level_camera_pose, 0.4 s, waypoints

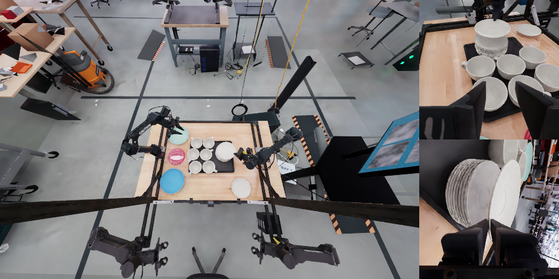R 207 925 282, -72 53 44, -47 -84 26, 3. L -218 814 432, 84 47 -28, -30 -2 -95, 32. Camera 1055, 0 91 41, 100 0 0
R552731321428553544453416526003 L446704358584547472470498405032

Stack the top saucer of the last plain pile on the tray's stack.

R550739323429555544452416527000
